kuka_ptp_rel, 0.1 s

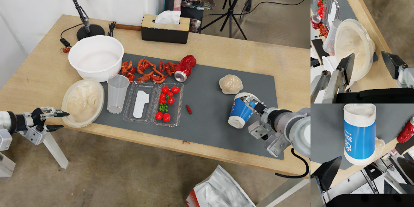R joints -100 -40 90 77 0 35 -52, 665 -280 104, 74 22 -64, 19 84 51, 99. L joints 73 17 -72 -89 -31 -21 76, 495 356 76, 58 -43 -69, -55 42 -72, 50. Camera 146 -35 749, 58 11 -81, 19 -98 0

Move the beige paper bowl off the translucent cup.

L: PTP_REL {A1 0.55, A2 0.16, A3 0.20, A4 -0.36, A5 0.33, A6 0.18, A7 -0.93}
L: GRIP(50.2)
